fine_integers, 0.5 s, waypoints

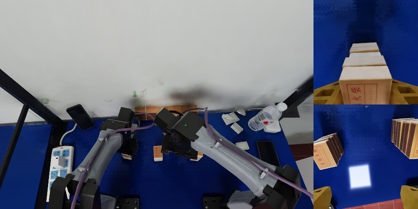R 189 -30 158, -1 -1 -100, -21 -98 1, 73. L 222 181 68, 0 0 -100, -21 -98 0, 36. Camera 23 53 846, 47 0 -88, -2 -100 -1
18898,-2951,15841,31176,-3300,-132,7252,22224,18074,6785,-31232,3354,72,3597

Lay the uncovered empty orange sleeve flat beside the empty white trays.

20236,2434,16501,31644,-3502,288,7158,22194,22577,11451,-31170,3570,-347,3128
